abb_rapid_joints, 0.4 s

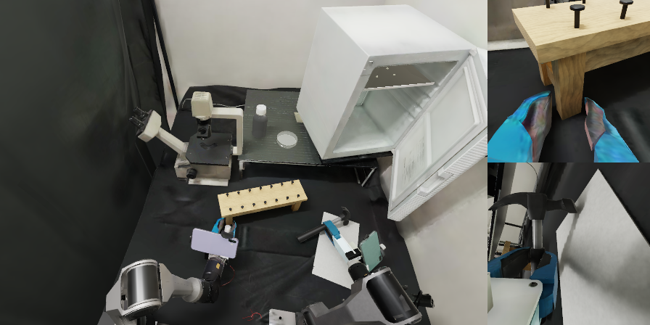R joints -66 98 -20 96 63 44, 326 -387 51, 90 9 -43, -36 -42 -83, 23. L joints -66 108 -32 -70 -60 160, 351 6 22, 90 -19 -39, -21 -98 -1, 27. Camera -59 -35 925, 63 -2 -78, 1 -100 3
T_ROB_R: MoveAbsJ [-66.3,97.8,-19.7,95.7,63.5,43.7], vmax, fine, tool0;
T_ROB_R: g_MoveTo 22.9;
T_ROB_L: MoveAbsJ [-65.8,107.9,-31.8,-69.9,-60.0,159.9], vmax, fine, tool0;
T_ROB_L: g_MoveTo 26.8;

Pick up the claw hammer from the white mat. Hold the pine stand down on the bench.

T_ROB_R: MoveAbsJ [-67.3,101.9,-19.4,97.3,67.0,39.3], vmax, fine, tool0;
T_ROB_R: g_MoveTo 0.0;
T_ROB_L: g_MoveTo 0.0;
